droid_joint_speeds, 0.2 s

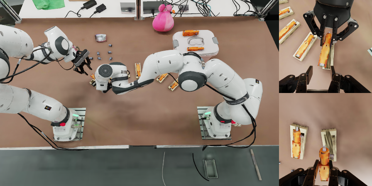R joints 61 61 22 -62 -47 141 -128, 263 313 90, 30 36 -88, -74 67 2, 24. L joints -22 -12 9 -157 -29 134 128, 318 382 129, -22 -34 -91, -87 50 3, 44. Camera -233 21 1052, 38 -1 -93, -2 -100 0

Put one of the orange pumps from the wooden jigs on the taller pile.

[0.16, -0.63, -0.34, -0.42, 0.15, -0.76, 1.58, 1.00, 0.11, 0.56, 0.00, 0.71, 0.50, 0.09, -1.11, 0.26]
